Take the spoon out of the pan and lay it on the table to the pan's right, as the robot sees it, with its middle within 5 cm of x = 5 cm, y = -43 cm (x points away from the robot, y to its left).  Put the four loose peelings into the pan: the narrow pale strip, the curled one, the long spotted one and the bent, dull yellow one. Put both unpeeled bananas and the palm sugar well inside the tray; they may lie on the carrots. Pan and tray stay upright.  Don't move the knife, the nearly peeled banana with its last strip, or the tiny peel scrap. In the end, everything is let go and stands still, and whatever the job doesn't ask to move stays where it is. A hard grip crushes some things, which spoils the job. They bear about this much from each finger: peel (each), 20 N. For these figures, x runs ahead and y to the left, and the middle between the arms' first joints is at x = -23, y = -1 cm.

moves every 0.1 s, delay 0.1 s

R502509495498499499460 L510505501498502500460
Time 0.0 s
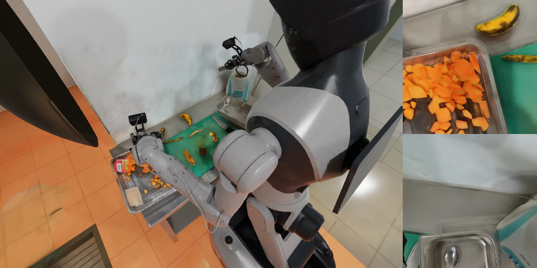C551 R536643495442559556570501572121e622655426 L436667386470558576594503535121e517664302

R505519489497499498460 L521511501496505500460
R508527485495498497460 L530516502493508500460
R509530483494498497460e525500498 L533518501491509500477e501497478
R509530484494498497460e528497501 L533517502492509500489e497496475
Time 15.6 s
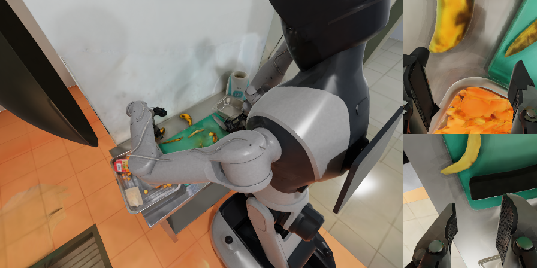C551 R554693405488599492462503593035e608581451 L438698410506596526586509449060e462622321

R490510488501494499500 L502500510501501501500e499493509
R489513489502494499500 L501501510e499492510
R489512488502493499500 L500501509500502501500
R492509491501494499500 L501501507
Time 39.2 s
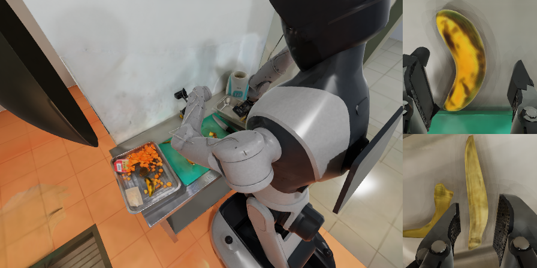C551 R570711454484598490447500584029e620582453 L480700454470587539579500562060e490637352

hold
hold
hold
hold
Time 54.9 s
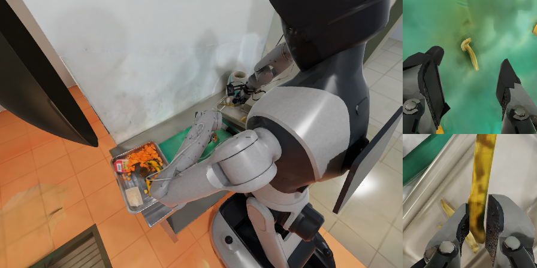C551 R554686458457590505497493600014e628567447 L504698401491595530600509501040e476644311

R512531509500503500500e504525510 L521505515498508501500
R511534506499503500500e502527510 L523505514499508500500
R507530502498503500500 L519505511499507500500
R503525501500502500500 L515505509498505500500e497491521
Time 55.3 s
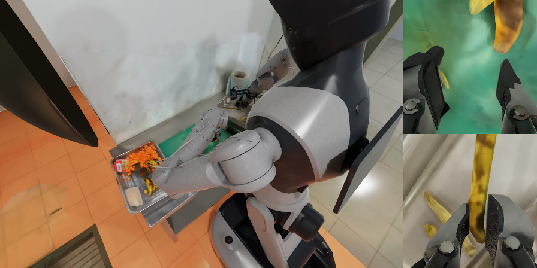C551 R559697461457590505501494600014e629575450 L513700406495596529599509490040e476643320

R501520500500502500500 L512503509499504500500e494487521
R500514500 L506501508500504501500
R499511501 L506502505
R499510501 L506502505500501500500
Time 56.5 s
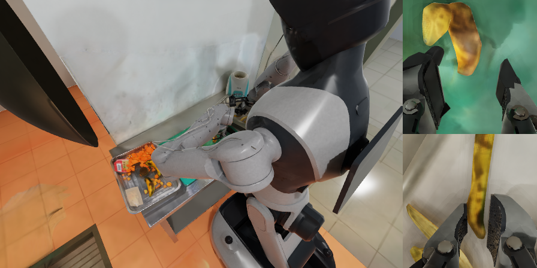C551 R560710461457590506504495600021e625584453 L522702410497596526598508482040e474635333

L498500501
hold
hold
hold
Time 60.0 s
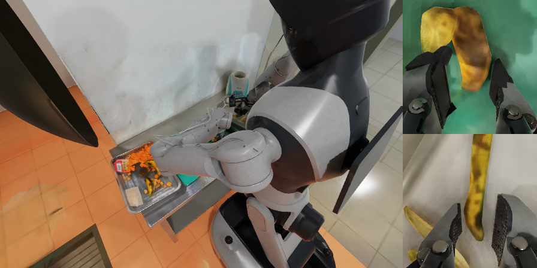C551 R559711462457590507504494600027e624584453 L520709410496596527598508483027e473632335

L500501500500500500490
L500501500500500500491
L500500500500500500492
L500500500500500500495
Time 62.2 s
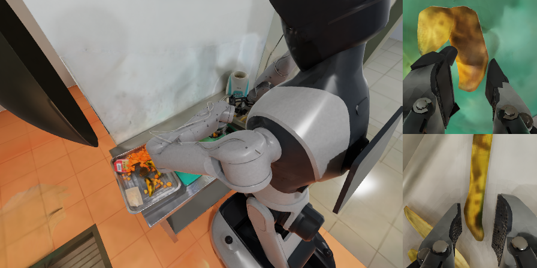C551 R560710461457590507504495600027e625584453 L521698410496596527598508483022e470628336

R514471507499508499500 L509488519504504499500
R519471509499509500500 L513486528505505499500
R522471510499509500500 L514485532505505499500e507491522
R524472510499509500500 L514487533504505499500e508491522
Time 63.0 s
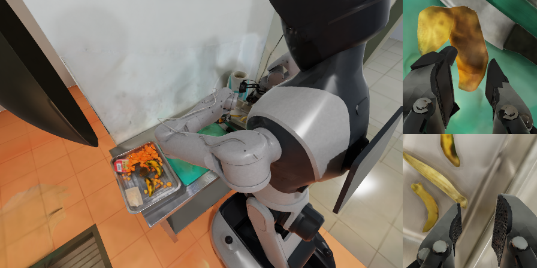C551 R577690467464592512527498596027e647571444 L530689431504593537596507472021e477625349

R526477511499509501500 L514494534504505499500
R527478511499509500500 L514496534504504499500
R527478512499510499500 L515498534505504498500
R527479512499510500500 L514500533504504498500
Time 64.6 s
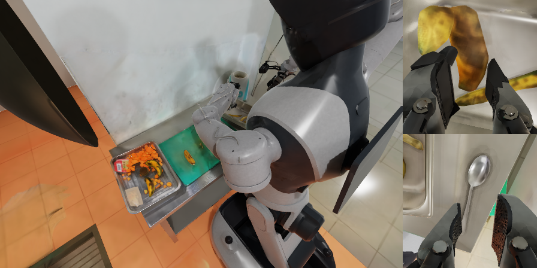C551 R604671477470594518553501585027e665559425 L548701472520583552588508453021e507627368

L502512500
L501512499500502500500
L502510500
L501509500
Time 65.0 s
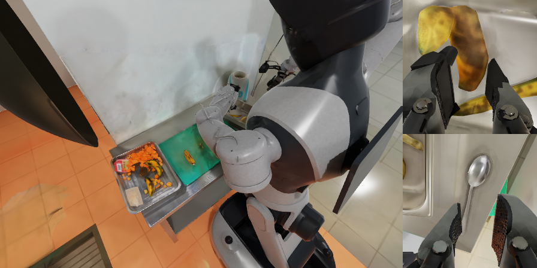C551 R604671477470594518553501585027e665559425 L548705473521582553587509452021e510628369

L502509499
L502508499
L501506499501501500514
L501504499501501500514
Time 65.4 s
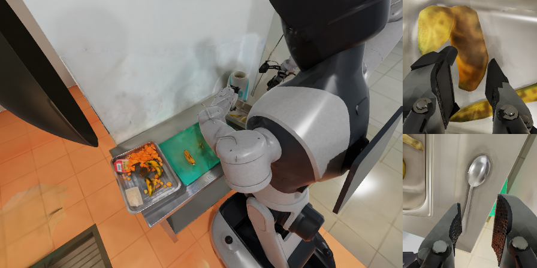C551 R604671477470594518553501585027e665559425 L548708473521582553587509452023e512629369

L501504498500501500510
L501503499
L501502499
L502501499
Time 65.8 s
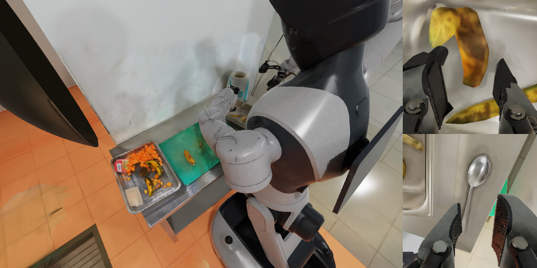C551 R604671477470594518553501585027e665559425 L548708473522582553587509451034e512629369

L502501499
L501501499
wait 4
L500484497
L501467495
L498452492
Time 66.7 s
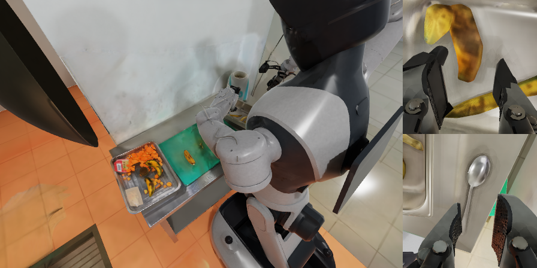C551 R604671477470594518553501585027e665559425 L549705471521582553586509451034e509629368

L496447487
L494454485
L495462486
L494470486e482499490
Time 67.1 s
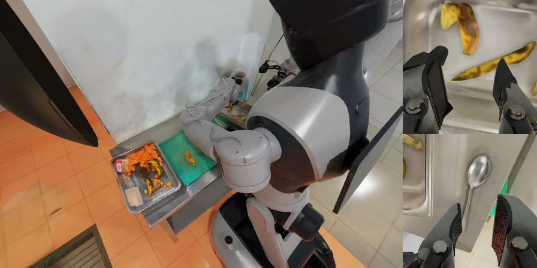C551 R604671477470594518553501585027e665559425 L547687465522582553586509450034e495625364

L494473488e485500490
L497485493
L499495498
L499498500
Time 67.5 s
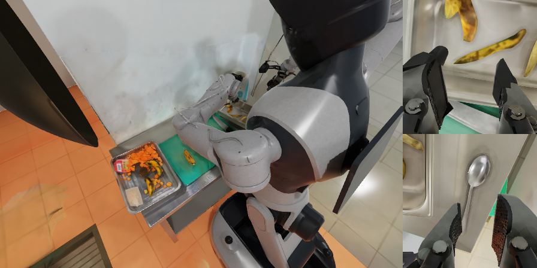C551 R604671477470594518553501585027e665559425 L546679461522582553586509450034e490624361

L498499501
L498499501
L498499501
hold
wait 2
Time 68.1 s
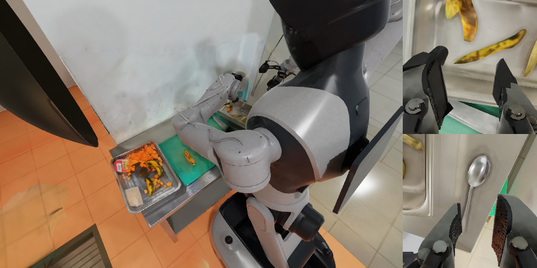C551 R604671477470594518553501585027e665559425 L546679461522582553586509450034e490624361

hold
hold
hold
hold
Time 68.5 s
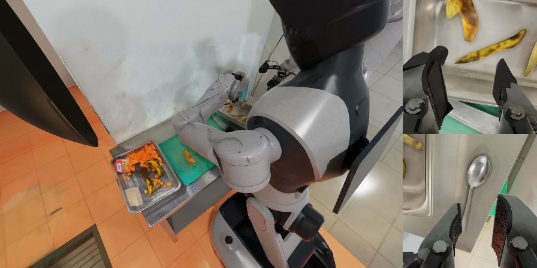C551 R604671477470594518553501585027e665559425 L546679462522582553586509450034e490624361

hold
hold
hold
hold
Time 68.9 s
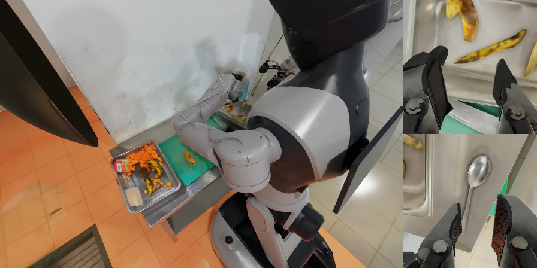C551 R604671477470594518553501585027e665559425 L546679462522582553586509451034e490624361

hold
hold
hold
hold
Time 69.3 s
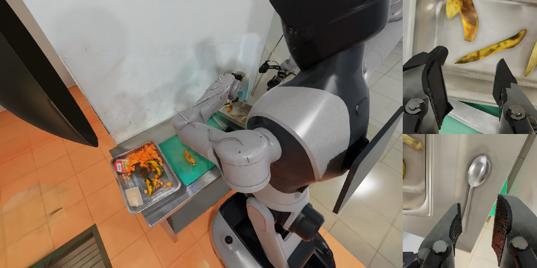C551 R604671477470594518553501585027e665559425 L546679462522582553586509451034e490624361

done
